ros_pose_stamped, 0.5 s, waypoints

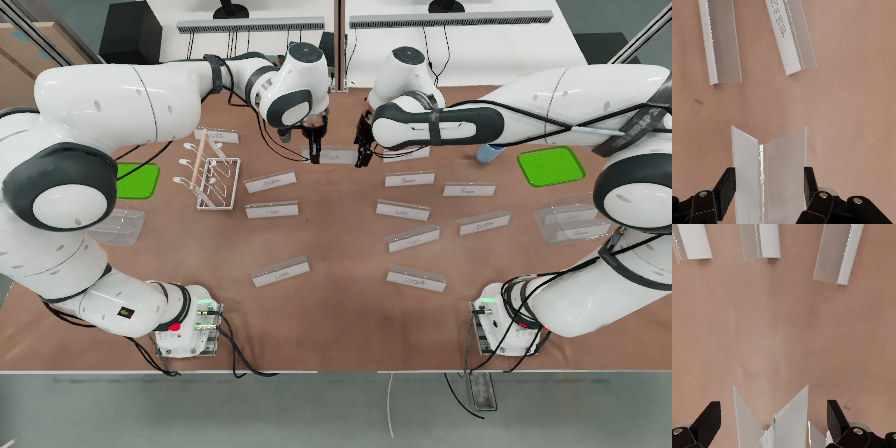R 460 -43 213, -1 23 -97, -100 0 1, 88. L 464 89 217, 2 2 -100, 100 -1 2, 60. Camera -53 22 936, 35 1 -94, -1 -100 -1
right_pose: {position: {x: 0.4603, y: -0.0432, z: 0.2128}, orientation: {x: -0.703, y: 0.701, z: 0.083, w: 0.079}}
right_gripper: {position: 0.0880}
left_pose: {position: {x: 0.4644, y: 0.0893, z: 0.2172}, orientation: {x: -0.712, y: -0.702, z: -0.016, w: 0.001}}
left_gripper: {position: 0.0604}

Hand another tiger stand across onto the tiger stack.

right_pose: {position: {x: 0.4676, y: -0.0354, z: 0.2005}, orientation: {x: -0.698, y: 0.708, z: 0.074, w: 0.072}}
right_gripper: {position: 0.0888}
left_pose: {position: {x: 0.4682, y: 0.0707, z: 0.2117}, orientation: {x: -0.712, y: -0.702, z: 0.000, w: 0.004}}
left_gripper: {position: 0.0195}
